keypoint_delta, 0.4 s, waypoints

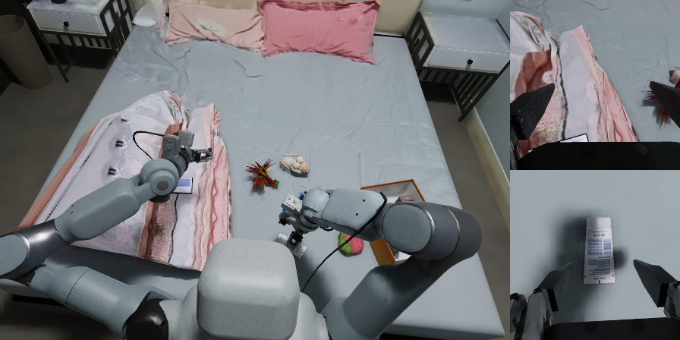R 159 1045 424, -11 99 7, 50 -1 87, 74. L -179 829 664, 15 57 81, 98 1 -19, 101. Camera 1115, 2 83 56, 100 -2 0

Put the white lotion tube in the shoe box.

R494504498501500504497501496
